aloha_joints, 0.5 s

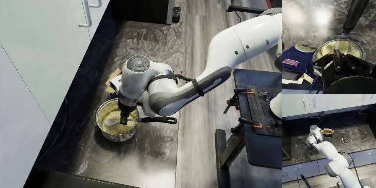R joints 26 49 -12 -72 6 131 13, 768 228 65, 20 -1 -98, -1 100 -2, 10. Camera 638 706 859, 7 -62 -78, -99 -12 0
[0.450, 0.851, -0.210, -1.253, 0.100, 2.285, 0.231, 0.11]

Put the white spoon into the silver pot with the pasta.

[0.439, 0.872, -0.201, -1.227, 0.110, 2.294, 0.227, 0.00]
